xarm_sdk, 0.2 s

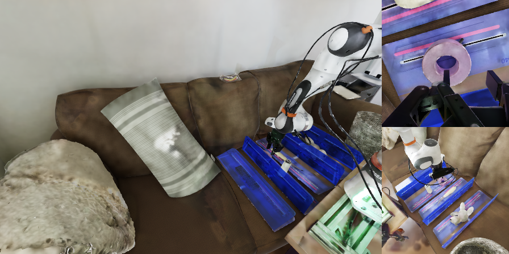R 445 -141 119, -1 6 -100, -92 38 3, 51. Camera 2 738 883, 68 -44 -59, -51 -86 5
arm.set_servo_cartesian([444.6, -141.1, 119.4, 178.1, 2.9, -112.6])
arm.set_gripper_position(490)

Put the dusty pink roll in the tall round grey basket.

arm.set_servo_cartesian([444.6, -140.0, 110.5, 178.9, 3.5, -111.6])
arm.set_gripper_position(491)
